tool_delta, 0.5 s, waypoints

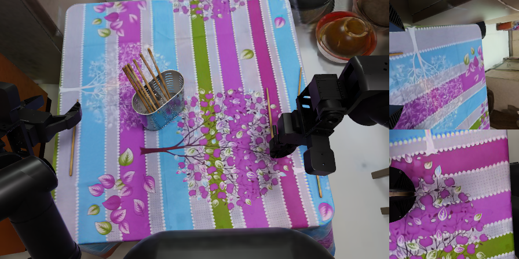R 213 702 164, -15 97 -21, -99 -14 7, 5. L -337 652 288, 18 60 78, 98 -4 -20, 94. Camera 769, 0 95 31, 100 0 0

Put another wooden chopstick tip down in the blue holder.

R464605382468540542495
